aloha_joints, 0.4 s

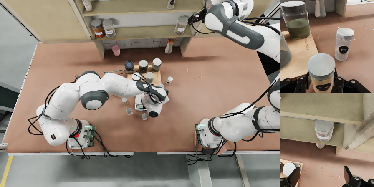R joints 41 -6 -22 -106 -8 126 11, 616 -342 480, 44 6 -89, 19 -98 3, 84. L joints -55 51 -22 -96 109 126 -133, 346 -159 49, 80 -29 -53, -34 -94 0, 44. Camera -92 24 1048, 36 1 -93, -1 -100 -1
[-0.960, 0.887, -0.390, -1.675, 1.894, 2.199, -2.324, 0.52, 0.714, -0.101, -0.391, -1.843, -0.142, 2.191, 0.192, 0.99]

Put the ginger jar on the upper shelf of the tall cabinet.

[-0.872, 0.642, -0.428, -1.838, 1.786, 2.263, -2.214, 0.26, 0.678, -0.105, -0.435, -1.888, -0.053, 2.098, 0.058, 1.00]
